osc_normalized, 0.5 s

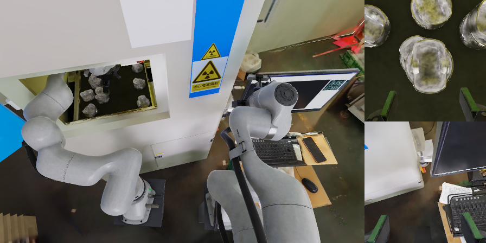R 349 -279 626, 46 1 -89, 3 -100 0, 86. L 571 485 424, -4 32 -95, 99 16 1, 78. Camera -154 7 1365, 48 0 -88, 5 -100 2

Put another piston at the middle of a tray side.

[0.000, 0.000, 0.000, 0.000, 0.000, 0.000, -1.00, -0.002, 0.083, -0.059, -0.003, -0.006, 0.002, -0.81]
